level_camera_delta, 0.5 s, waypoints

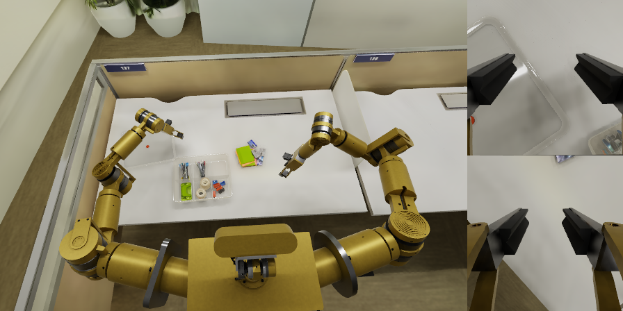R 235 1106 503, -15 98 14, 53 -4 85, 43. L -331 1204 764, 14 93 34, 93 -1 -38, 72. Camera 1266, 0 89 47, 100 1 0

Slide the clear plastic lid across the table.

R500500500500500500502 L488505492497497500514
